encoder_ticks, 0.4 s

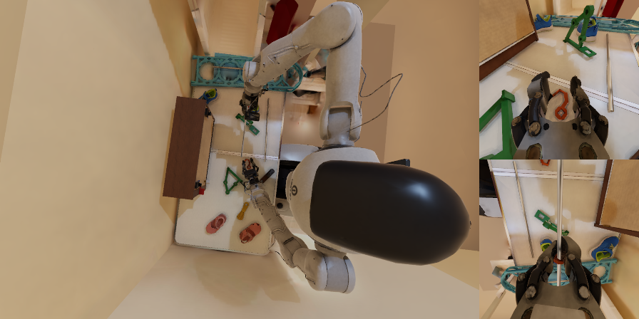R joints 70 -37 -103 -110 -48 -34 -12, 320 -344 223, 7 41 -91, 100 2 9, 7. L joints 79 -75 -33 -69 87 -12 23, 282 -99 56, 41 -89 -18, -91 -42 -1, 37. Camera 323 -55 1189, 1 -4 -100, -99 -12 0
2849,1624,874,797,1500,1660,1917,7,2947,1190,1668,1261,3037,1913,2315,37

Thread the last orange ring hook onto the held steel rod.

2849,1624,874,797,1500,1660,1917,0,2962,1180,1640,1261,3049,1902,2313,39
